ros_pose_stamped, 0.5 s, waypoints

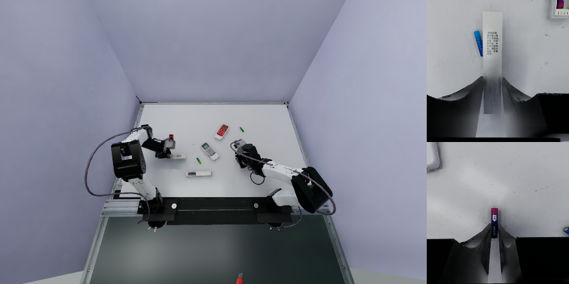R 259 -146 31, 61 35 -71, 50 -87 0, 9. L 285 271 58, 2 -68 -73, -100 -3 0, 26. Camera -171 21 957, 52 -1 -85, -1 -100 1
right_pose: {position: {x: 0.2594, y: -0.1455, z: 0.0307}, orientation: {x: -0.893, y: -0.239, z: -0.369, w: 0.098}}
right_gripper: {position: 0.0093}
left_pose: {position: {x: 0.2853, y: 0.2708, z: 0.0579}, orientation: {x: 0.667, y: -0.648, z: 0.262, w: 0.257}}
left_gripper: {position: 0.0263}

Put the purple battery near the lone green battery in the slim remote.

right_pose: {position: {x: 0.2423, y: -0.0847, z: 0.0798}, orientation: {x: -0.866, y: -0.347, z: -0.337, w: 0.123}}
right_gripper: {position: 0.0000}
left_pose: {position: {x: 0.2853, y: 0.2710, z: 0.0579}, orientation: {x: 0.667, y: -0.649, z: 0.262, w: 0.257}}
left_gripper: {position: 0.0000}
